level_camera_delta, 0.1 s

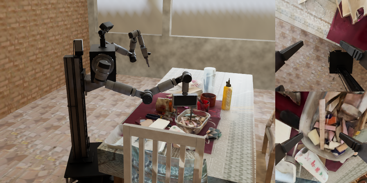R 313 806 1675, 0 100 0, 100 0 2, 92. L 95 622 2444, 29 96 5, 8 3 -100, 92. Base. Head -23 40. Camera 884, 0 34 94, 100 0 0

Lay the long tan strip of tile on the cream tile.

R501501500500500500459 L500500500 B500500500 E500500
